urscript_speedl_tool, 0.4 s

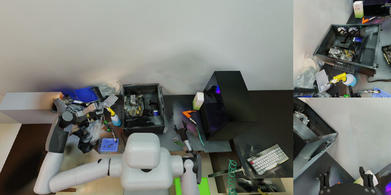R 265 1145 465, -24 -1 97, 71 -68 17, 70. L -325 979 486, 51 69 52, 44 31 -84, 23. Camera 1346, 0 85 53, 100 0 0

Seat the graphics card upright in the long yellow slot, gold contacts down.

speedl(in_tool([0.004, -0.094, -0.088, 0.12, 0.20, -0.37]), a=5) # right
rq_move(0) # right
speedl(in_tool([0.000, 0.000, 0.000, 0.00, 0.00, 0.00]), a=5) # left
rq_move(170) # left
